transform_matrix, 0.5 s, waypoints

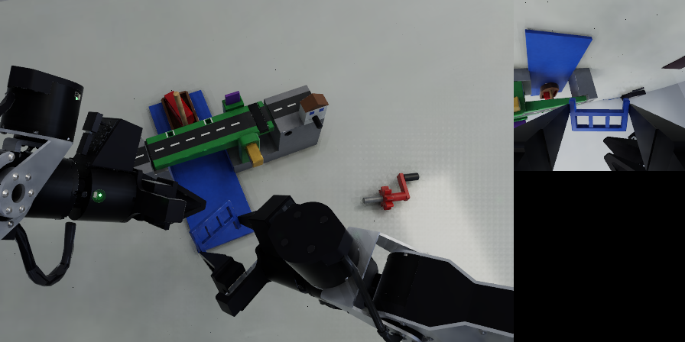R 251 10 137, 53 61 -59, -58 77 28, 69. L 289 42 189, 3 -69 -72, 56 61 -56, 25. Camera 109 2 636, 41 -9 -91, -22 -98 0
right matrix: -0.623 -0.576 0.529 0.251 -0.189 0.768 0.612 0.010 -0.759 0.281 -0.588 0.137; gripper: 0.069
left matrix: -0.831 0.555 0.027 0.289 0.387 0.612 -0.690 0.042 -0.399 -0.563 -0.723 0.189; gripper: 0.025

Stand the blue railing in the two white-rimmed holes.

right matrix: -0.610 -0.562 0.559 0.265 -0.144 0.772 0.620 0.008 -0.779 0.298 -0.551 0.142; gripper: 0.029
left matrix: -0.830 0.558 0.032 0.289 0.384 0.611 -0.692 0.043 -0.406 -0.562 -0.721 0.192
